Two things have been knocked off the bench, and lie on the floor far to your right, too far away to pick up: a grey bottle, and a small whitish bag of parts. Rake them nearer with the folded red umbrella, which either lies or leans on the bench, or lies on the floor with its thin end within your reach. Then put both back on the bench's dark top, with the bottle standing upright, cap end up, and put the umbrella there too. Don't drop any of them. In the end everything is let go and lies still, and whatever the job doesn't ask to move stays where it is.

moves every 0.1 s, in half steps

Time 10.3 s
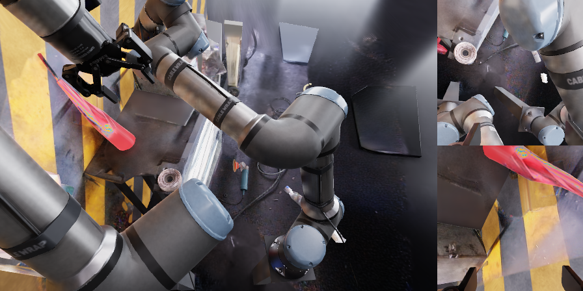C555 R422621434440572534421451463087 L459583337532594513591466524087

R269570461559412484500
R280572452558416486500
R291574445557420487500
R305572443554424491500
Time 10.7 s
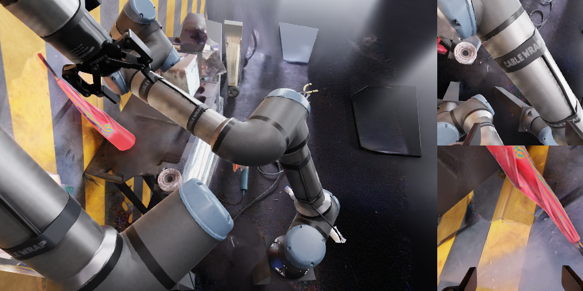C555 R395629429433569528438469428087 L459583337532594513591466524087

R319572440552430491500
R335568438548436493500
R352564440544442496500
R370560442539448495500
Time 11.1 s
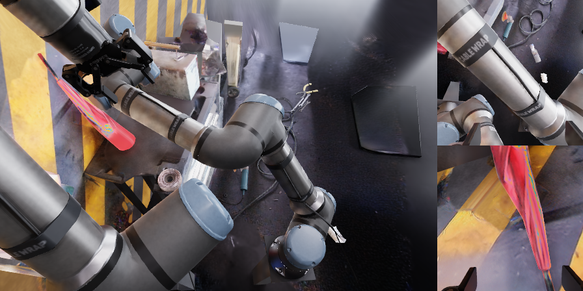C555 R375638422428566522460488409087 L459583337532594513591466524087

R388554447534456496500
R408546454528462497500
R427536461523470498500
R448526473517478499500
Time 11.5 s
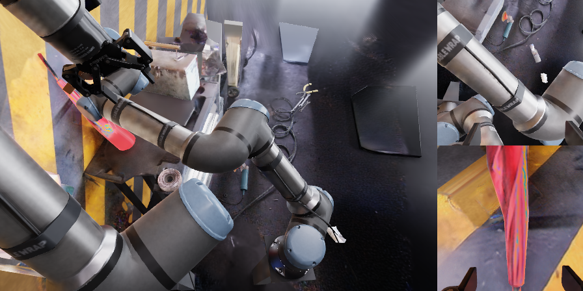C555 R363643416426564518476500403087 L459583337532594513591466524087

R466516482510486499500
R481510489506492502500
R489506495
R495504497
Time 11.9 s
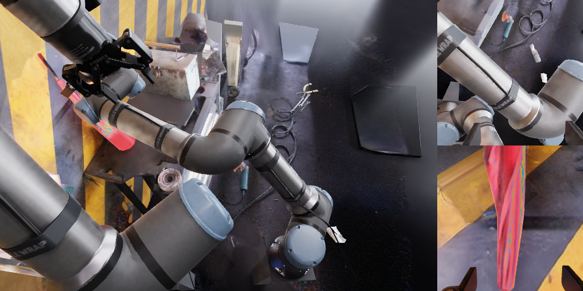C555 R360644415425563517480503402087 L459583337532594513591466524087

R497504498
R498504499
hold
hold
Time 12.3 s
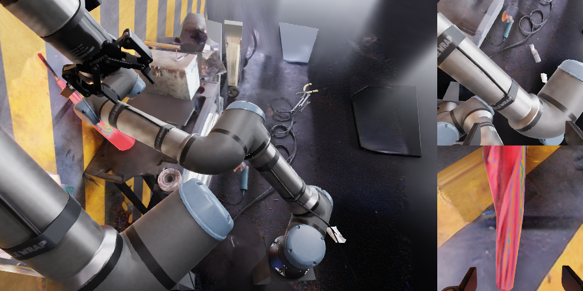C555 R360645415424563517481503402087 L459583337532594513591466524087

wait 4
R495510504
R488520507
R484530509
R481532511
R479536513
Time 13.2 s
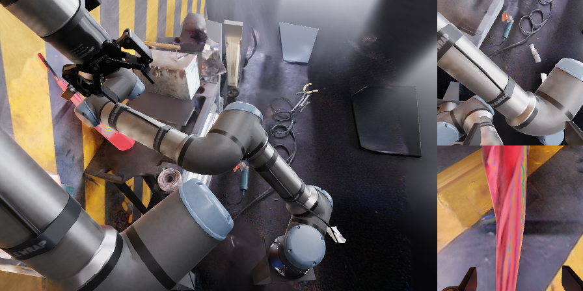C555 R359648415425563517481503402087 L459583337532594513591466524087

R477538513
R482530512
R482530512
R482530512
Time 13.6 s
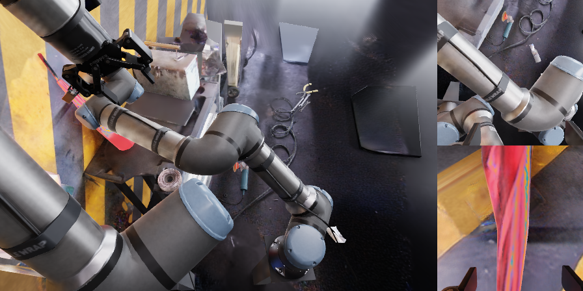C555 R356653417425563517481503402087 L459583337532594513591466524087

R479532513
R479536513
R479536513
R479536513
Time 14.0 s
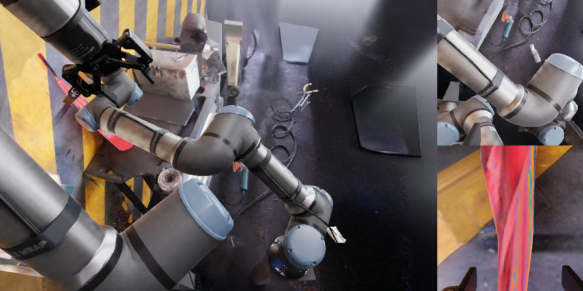C555 R354657418425563517481503402087 L459583337532594513591466524087

R478536514
R483528511
R489518509
R494508506
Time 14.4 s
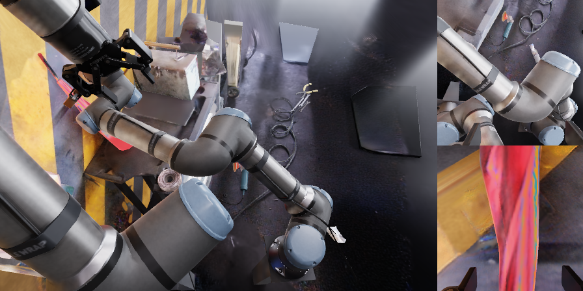C555 R351661419425563517481503402087 L459583337532594513591466524087

R498502503
R499500502500500500460
R501498503500500500460
R501498503500500500460
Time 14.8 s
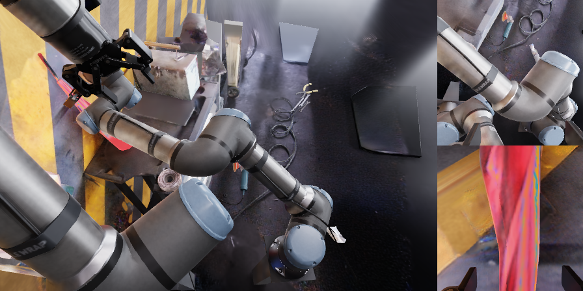C555 R351662419424563517481503402083 L459583337532594513591466524087

hold
R502500501500500500460
R500500500500500500460
R500500500500500500460
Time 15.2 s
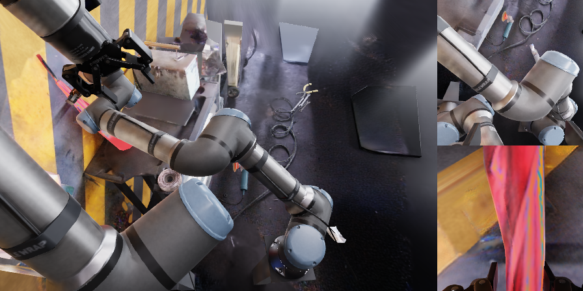C555 R351661420424563517481503402047 L459583337532594513591466524087

R500500500500500500460
R500500500500500500460
R500500500500500500460
hold
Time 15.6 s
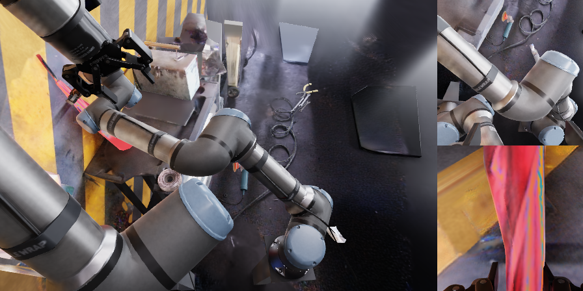C555 R351661420424563517481503402046 L459583337532594513591466524087

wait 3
R522482493499500494490
R544464488498500489490
R565446481498500484490
R579428478497502483490
R588418477498502482490
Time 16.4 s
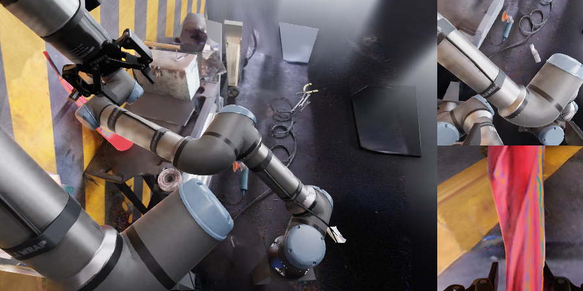C555 R357657418428568516481503402046 L459583337532594513591466524087

R590416476498500482490
R593416475496500481490
R594416474496500481490
R573434481497500486490
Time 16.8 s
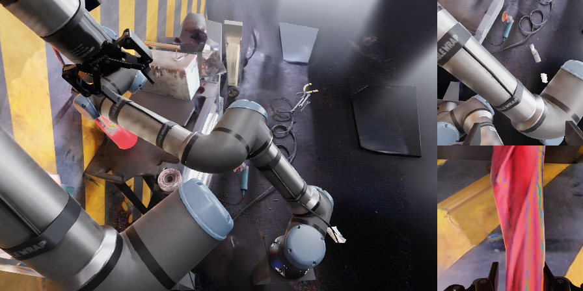C555 R368648415434574515481503402045 L459583337532594513591466524087

R552452487499500490490
R530470491
R517482497
R508488498
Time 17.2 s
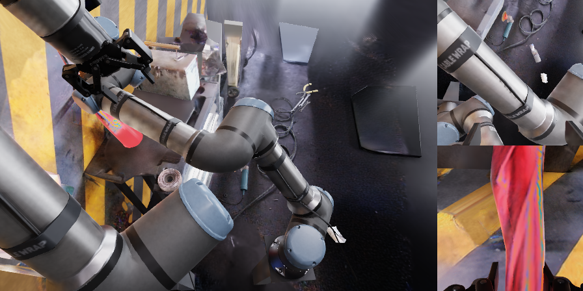C555 R373644414437576515481503402045 L459583337532594513591466524087

R506490499
R503492499
R501494498
hold
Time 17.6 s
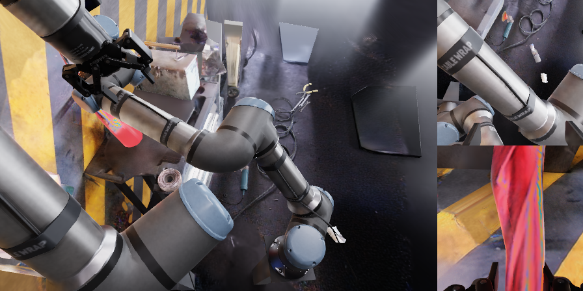C555 R373643414437576515481504402045 L459583337532594513591466524087

hold
hold
hold
R547502534498508496490
R678506609491530484490
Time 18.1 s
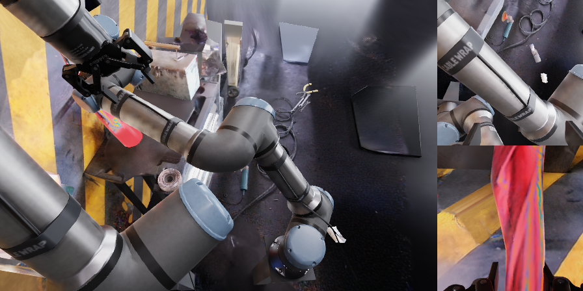C555 R375643415437576516480504402045 L459583337532594513591466524087

R676506607491528484490
R843512670482554469490
R787510636486544474490
R730508602487536479490
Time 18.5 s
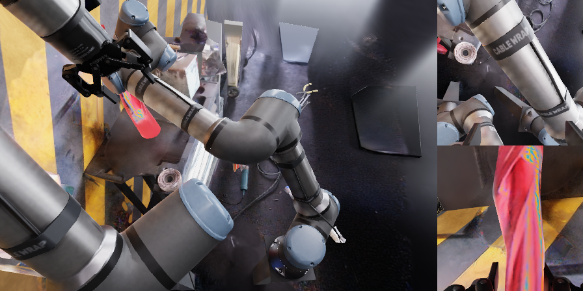C555 R405644432448583521464501407045 L459583337532594513591466524087

R857514610481552471490
R789514579484542477490
R736512561486534481490
R846520550480550472490
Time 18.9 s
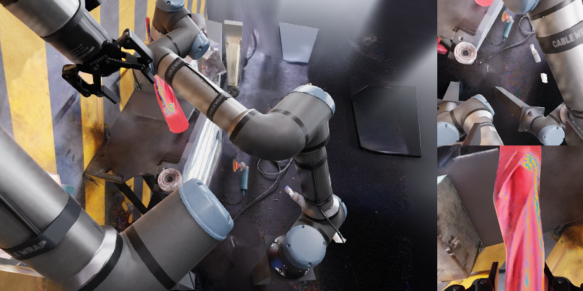C555 R436645442459588524450500413045 L459583337532594513591466524087

R775518531483538479490
R724514521488532482490
R783520504483540479490
R716516497487530484490
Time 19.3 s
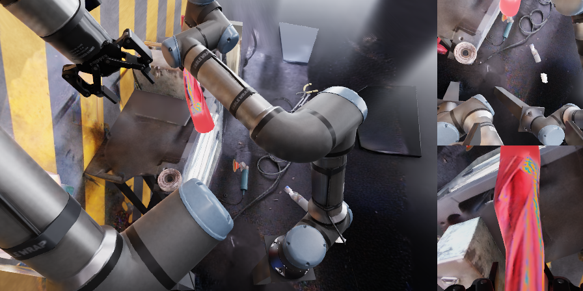C555 R471647446471593524436500423045 L459583337532594513591466524087

R724518488487532484490
R659514488489522488490
R606510489493516493490
R560506492496508495490
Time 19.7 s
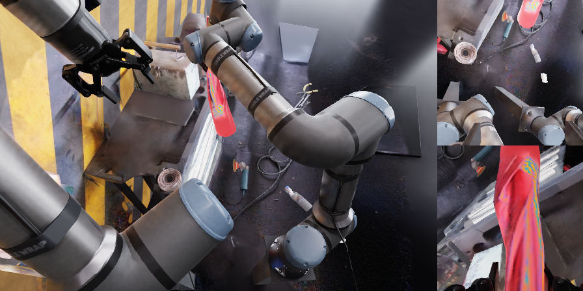C555 R492648445479595522428500430045 L459583337532594513591466524087

R531504497
R516504498
R507502500
R503502499
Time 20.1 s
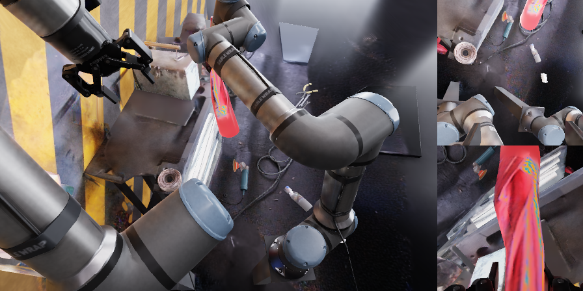C555 R495649444480596522427500431045 L459583337532594513591466524087

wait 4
R500504507
R509514526502504501490
R524532557503510502490
R545554595506516502490
